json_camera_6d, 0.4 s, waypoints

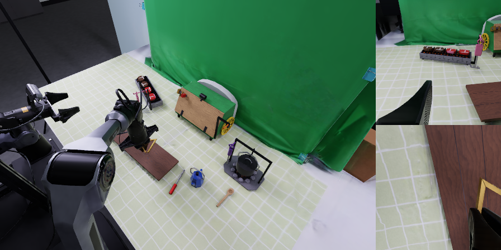R -170 85 746, -1 59 81, 80 -48 36, 5. L -464 -89 782, 71 -38 59, 68 57 -46, 100. Camera 698, 0 -66 -75
{"right": {"position": [-0.170, 0.085, 0.746], "rotation": [-0.602, -0.648, 0.467, 0.799, -0.484, 0.357], "gripper": 0.005}, "left": {"position": [-0.464, -0.089, 0.782], "rotation": [0.165, -0.730, -0.663, 0.682, 0.570, -0.458], "gripper": 0.100}}

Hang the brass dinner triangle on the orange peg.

{"right": {"position": [-0.124, 0.068, 0.731], "rotation": [-0.233, -0.928, 0.290, 0.972, -0.229, 0.048], "gripper": 0.000}, "left": {"position": [-0.464, -0.089, 0.782], "rotation": [0.165, -0.730, -0.663, 0.682, 0.570, -0.458], "gripper": 0.100}}
